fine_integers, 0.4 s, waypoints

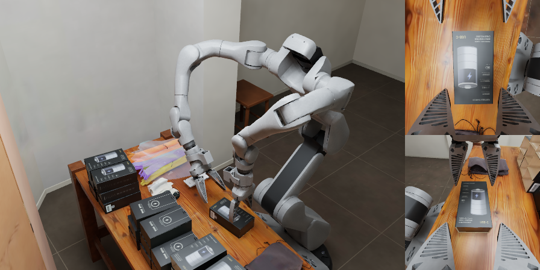R 369 -69 99, -12 63 -76, 98 19 0, 109. L 341 83 94, -1 0 -100, -98 -19 1, 110. Base. Head 0 49. Camera 1181 1016 1353, -47 -68 -56, -82 57 0
36932,-6890,9903,-16192,-19565,-5975,10934,34120,8293,9362,24148,-20009,-32,11004,0,0,0,0,8601

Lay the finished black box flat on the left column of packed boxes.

36935,-6889,9904,-16192,-19566,-5976,11035,42494,7889,10199,23392,-17979,3438,11168,-16,-12,0,0,8581
